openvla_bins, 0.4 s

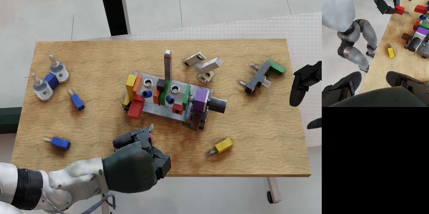R 242 9 613, -57 64 52, -35 -76 55, 40, tips -28 53 125, -26 99 122, -53 37 50. L -30 81 688, 15 -29 94, 98 15 -11, 13, tips 16 71 117, 19 91 115, 49 35 46. Camera 803, -3 -46 -89

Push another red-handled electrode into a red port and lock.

128 128 128 128 128 128 120 128 128 128 128 128 128 128 128 128 156 116 135 129 133 134 0 128 128 128 128 128 128 128 128 128
